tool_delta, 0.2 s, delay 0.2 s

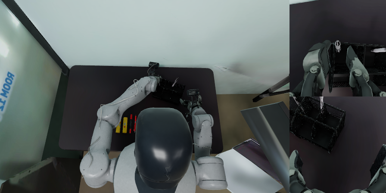R 295 1114 416, -10 59 80, 99 1 12, 121. L 90 1169 605, 31 74 60, 95 -18 -27, 25. Camera 1310, -1 93 36, 100 1 0

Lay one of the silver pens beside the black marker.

L498498526501500499480
